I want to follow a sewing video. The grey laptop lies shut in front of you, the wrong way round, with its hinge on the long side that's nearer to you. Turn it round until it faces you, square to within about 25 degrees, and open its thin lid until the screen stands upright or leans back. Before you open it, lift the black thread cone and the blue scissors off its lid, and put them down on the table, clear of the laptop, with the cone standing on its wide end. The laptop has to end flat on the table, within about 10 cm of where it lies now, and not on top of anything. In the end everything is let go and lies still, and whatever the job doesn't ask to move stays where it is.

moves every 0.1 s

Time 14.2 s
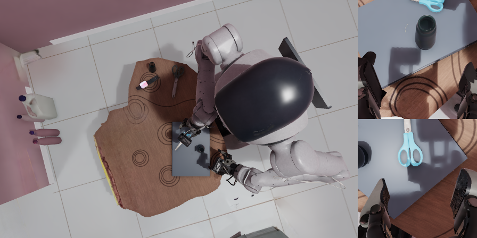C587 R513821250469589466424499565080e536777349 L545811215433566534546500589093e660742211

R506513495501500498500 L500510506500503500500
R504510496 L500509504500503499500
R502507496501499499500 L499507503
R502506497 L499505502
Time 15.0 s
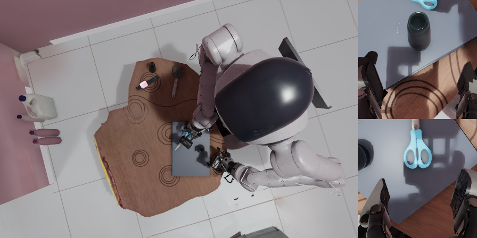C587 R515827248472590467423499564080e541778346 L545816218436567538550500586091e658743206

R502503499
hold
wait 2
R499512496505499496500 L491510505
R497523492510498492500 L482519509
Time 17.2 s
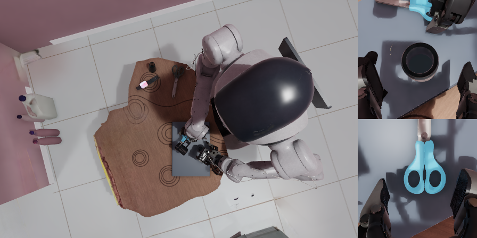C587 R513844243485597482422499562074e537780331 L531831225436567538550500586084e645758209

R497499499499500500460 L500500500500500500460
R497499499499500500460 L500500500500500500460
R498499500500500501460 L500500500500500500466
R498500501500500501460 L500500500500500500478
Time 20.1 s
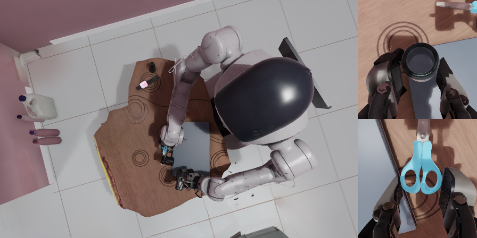C587 R482834229483594472402487517047e510773322 L499821190427567514519500598038e620770206

R475499490500491503490 L478500477500495500490
R468499489500491504490 L474499472500493500490
R479498492500494503490 L482498482500496501490
R481497491500494502490 L483498483500496501490
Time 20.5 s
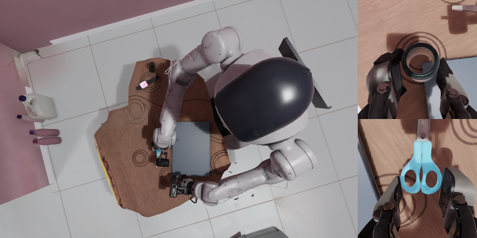C587 R472834226482594471402483506047e504769319 L491821182426567509512500599038e611772204

R478499488499491502490 L479500477500494500490
R471498487499491504490 L474498472500493500490
R481498492500495503490 L483498481500496500490
R484500492500494502490 L483499482500496500490
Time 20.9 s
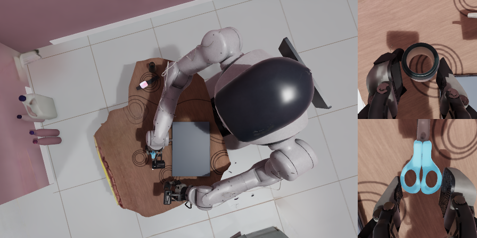C587 R464834222482593468402480495047e500765315 L483821173426567503504500600038e603772202

R482504490500491502490 L479501477500494500490
R476505491500491503490 L474499472500494500490
R485502493500494503490 L482499482500496500490
R488506495500494503490 L487509487499495501490e484499503
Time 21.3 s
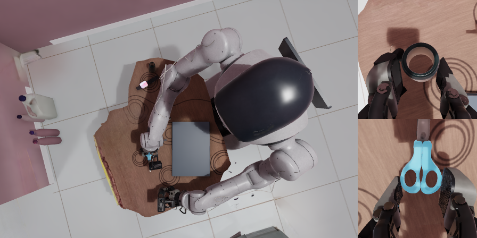C587 R457837219483592466404476484047e497762311 L475822164426567497497500600038e594771200

R490511493499491502490 L490519489500494500490
R489512496500493502490 L492520491501494499490
R493510497500495502490 L494515494500496500490
R498509498500496502490 L498515499500497500490
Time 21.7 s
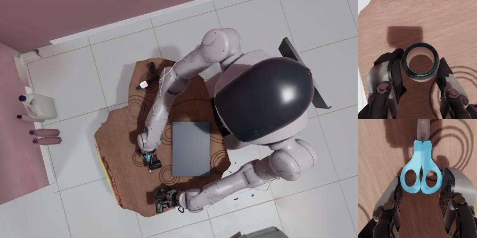C587 R454842218484592464407474475047e496760308 L472829161426567492490500599038e589771201

R499509499500497501490 L500515500
R500507499500497501490 L500511501500499500490
R499505498 L500508500500498500490
R499503498 L500506500
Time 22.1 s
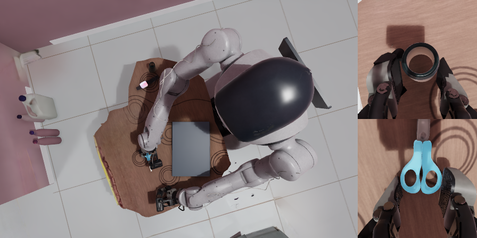C587 R454845218484592464408473473047e496760307 L473833161426567490487500599038e588771202

R500503498 L500506501
R500503498 L499506500
R500504498 L499506500
R499503499 L500506500
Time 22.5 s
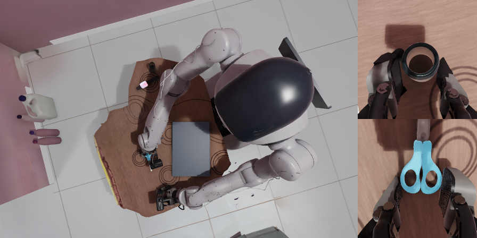C587 R454847218484592464408473472047e496759306 L473836161427567490487500599038e587771202

R499501499500499500519 L500503500500500500537
R499499498500499500519 L500501500500500500537
R499498498500499501517 L499499500500500500528
R500498498 L499500500500500500509
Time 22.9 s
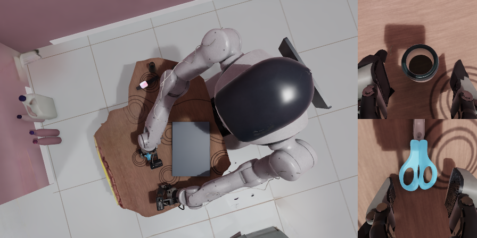C587 R454847217484592464408473471065e496759306 L472836161427567490487500599073e587771202

hold
hold
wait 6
R501490504499498500500 L513489502500500500505
R503481508498495501500 L525478503500500500505
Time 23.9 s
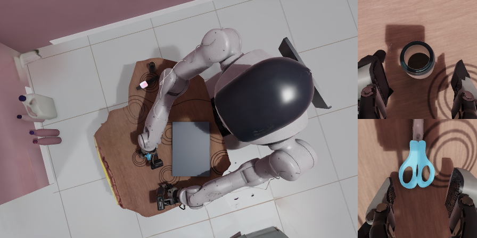C587 R454844218484591462409471469065e495759308 L475833162427567491487500599076e591771202

R504484508497489502500 L530475502495505500500
R505492507496484503500 L529477503491510500500
R505494507495482504500 L528482505488512499500
R505493508496482504500 L527487508487513499500
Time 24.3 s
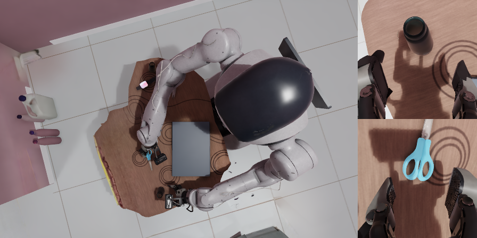C587 R457839220490588453420465452065e491759318 L486824164425566492501513599078e605771201

R507493508496482504500 L527492513488514499495
R509492507495482504500 L528496515488514498495
R511493509496482504500 L528499518487514498494
R511493509496482504500 L528500519487514499500
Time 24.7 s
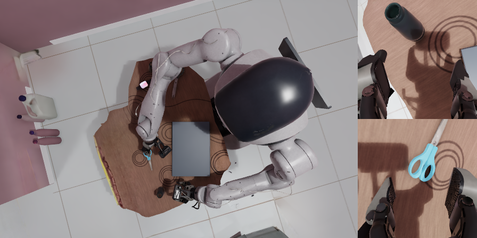C587 R461836222498584446438457435065e487756326 L496822170425566494520531593072e618768198

R512494508496482504495 L529501520488514498495
R511494508496483504495 L529501520488514498500
R511494507495483504500 L528500520488515499495
R510495507495482504500e488484509 L529501520488515498500
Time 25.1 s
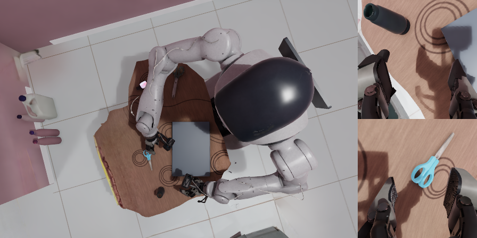C587 R466833224508580440459448425061e484752331 L507822177425566498539546580067e630762195

R510496508496482504500e489484506 L529502520488514498500
R509495508496482505500 L528502520488514498500
R511495507496482505500 L528504520488514498495
R512496508496482504500 L528504520488514499495
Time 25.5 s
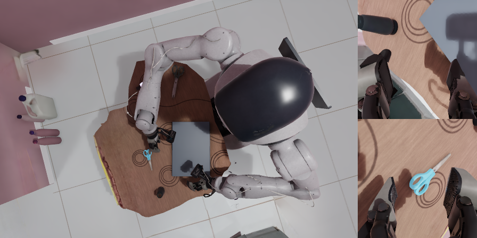C587 R471831227520576439484441421061e480746332 L517823185426567500553559561063e639754191

R511496507496482504500 L528505521488514498494
R510497507496483504500 L529506521488514498500
R510498507496483504495 L528505521488515498500
R511498507496483504495 L529507521488515498500
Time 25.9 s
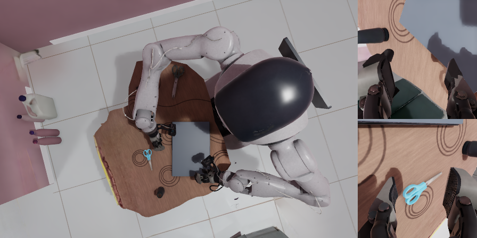C587 R476830229531574440508435424058e478743332 L528824192427569502564567537059e645746186

R511499507496482504495 L527506521489514498495
R511499506496482504500 L528507521489514498495
R511499506496483504500 L528506520488514498494
R512498505496482504500 L529508520488514498500
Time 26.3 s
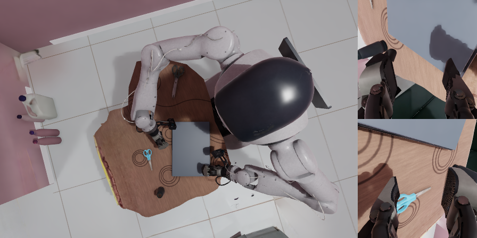C587 R481829232542572445531432434055e477741330 L538827200429570504570570510053e648739183

R513499506496482504500 L524511518490513498500
R513499505495482504500 L522515515490512498500
R512501506496482503500 L514523509494506499500
R511502505496482504500 L509531505
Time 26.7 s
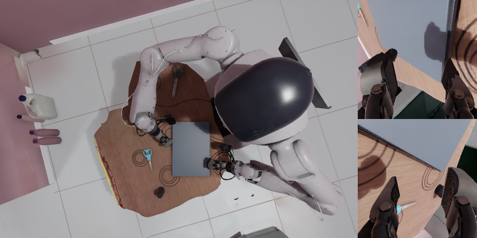C587 R486829235551571452550430450055e477740327 L545834205431572506572569494052e648738183

R510503503496482504500 L503531501
R509504503496482504500 L501530499
R507512502497490502500 L500518499
R506518502499497501500 L500506500
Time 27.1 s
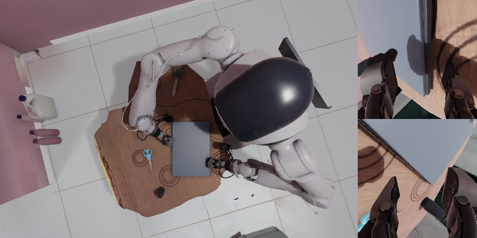C587 R489832236557571458562430464055e477741322 L546844205431572505572569494052e647744187

R508521504
R506512502
R504510500
R502511500
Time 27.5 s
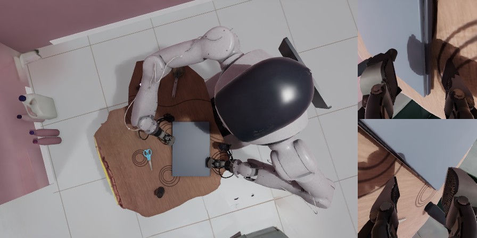C587 R490837236556571459562430465055e479743321 L546844205431572505572569494052e647744187

R503511500
R502509500
R502508500
R503509501
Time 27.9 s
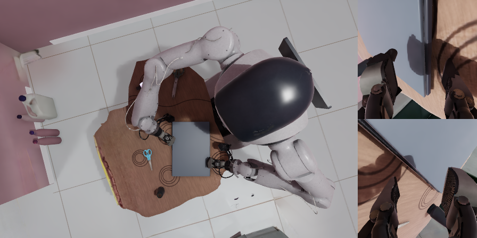C587 R490840236556571459562430464055e480745319 L546844205431572505572569494052e647744187

R503508500
R503508500
R503505500
R503503501
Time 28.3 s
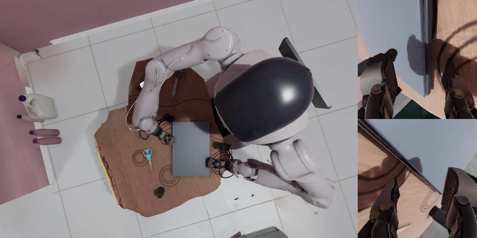C587 R490842236556572459562430464055e481746318 L546844205431572505572569494052e647744187

R502502500
R502502500
R502501500
R502501500
R502501500
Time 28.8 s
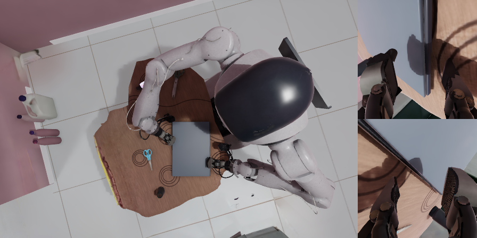C587 R490842236557571459562430464055e481747318 L546844205431572505572569494052e647744187

hold
hold
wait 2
R505503504 L493503503
R509505508 L486505506
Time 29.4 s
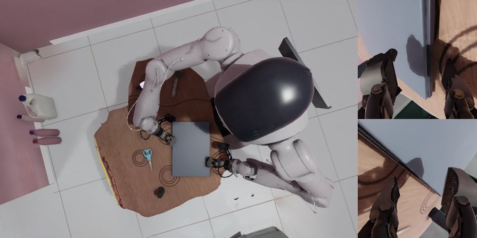C587 R492843237557571459562430465055e481747318 L544844206431572505572569494052e646746187

R511504507 L486503504
R510501504 L488501501
R508498500 L492501500
R505497499 L495500501
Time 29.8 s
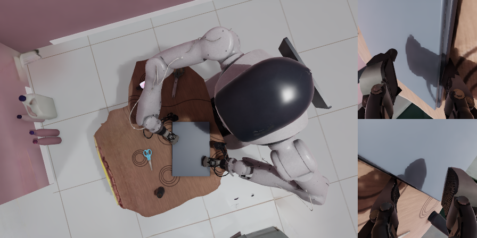C587 R495843238556572459562431464055e481747321 L539844207431572505572569494052e644749189

R503495499 L499500501
R503494499
R504494500 L498499499500503500500
R504494501500501499500 L497498497500504500500
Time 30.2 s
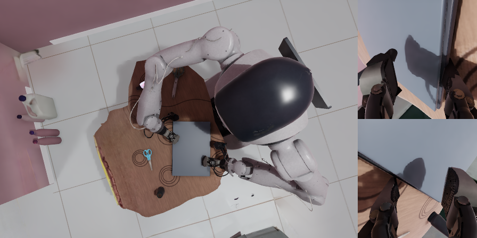C587 R496843239556572459562431463055e480746323 L540845207432573507572569492052e643749188

R506495502500503499495 L494498492500506501500
R507496503499504499495 L491498489500508501500
R510496504499503498500 L489498485499508501500
R500500500500500500500 L500500500500500500500
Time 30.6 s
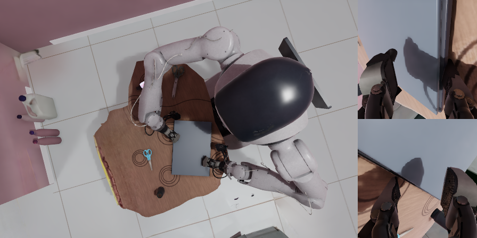C587 R496842240554573457561431460053e480745326 L539845206433573514572568487052e642748185

R500500500500500500500 L500500500500500500500
L502500507
R502499501 L500501498
L501501497
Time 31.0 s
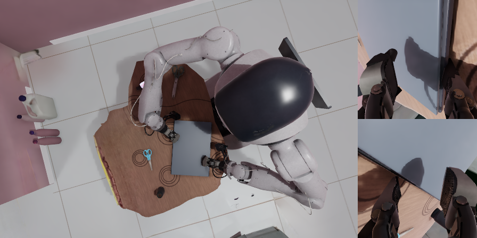C587 R496842240553573457561432459051e480745326 L539845208433573515572568487052e642748185

L501501497
R504499500501496498500 L501500498499498500500
R506500500502491497500 L501500498499497501500
R507500499502490497500 L501500501499496501500
R508500498502490497500 L501500502499496501500
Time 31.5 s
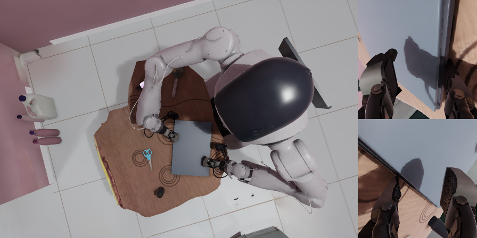C587 R496843241559572464563431464051e480746321 L539845207432573511572569489052e642748186

R507498497501494498500 L501499503
R507496497 L501498501
R507496498 L498498498500501500500
R507496499499501499500 L497499495500503500500
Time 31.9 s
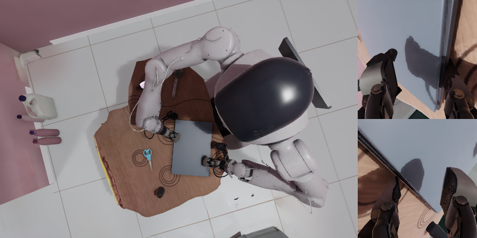C587 R497843241561572467563431465052e481746320 L539845207432573512572569489052e642748186

R508496501499504499500 L494499492499506500500
R511496503499505499500 L491498488499507501500
R512496504499505498500 L488497485499508501500
R514496504499505498500 L486496484498507502500
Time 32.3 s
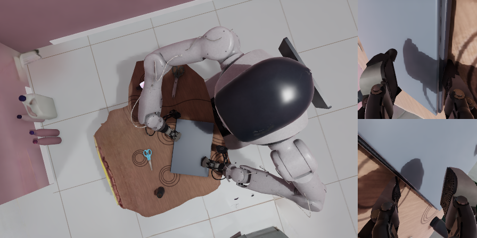C587 R499842243557573462561432459052e479745325 L539845206435574520571568482052e640747182

R515497503499505498500 L484495483498507503500
R500500500500500500500 L500500500500500500500
R500500500500500500500 L500500500500500500500
R496500496 L502501505501503500500
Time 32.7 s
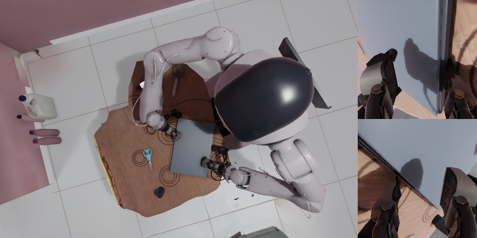C587 R499842243556573460560432458051e479745327 L539845206436573523571568480052e639747182

R497499497 L504501501
R497499498 L503501502
R498499499
R498499499
R498499499
R503501498499493499500 L501497501498496502500
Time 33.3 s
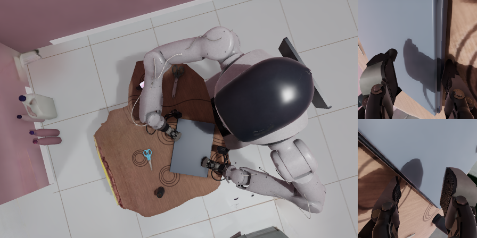C587 R499842243557572461560431459051e479745326 L539845206436573522571568480052e640746182

R508504498499486498500 L501493501497491503500
R506503497500491499500 L502493504499494502500
R504501498 L501495504
R505499501500501500500 L498497498500501500500
